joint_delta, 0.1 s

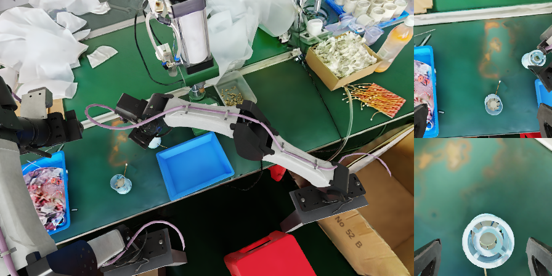R joints 57 151 144 -55 7 12, 352 197 88, 36 33 -87, 69 -73 0, 70. L joints 12 74 92 -79 5 11, 275 353 312, 49 1 -87, -1 -100 -1, 90. Camera -110 30 809, 46 -3 -89, -26 -96 -10

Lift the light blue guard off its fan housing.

R495529525492498496499
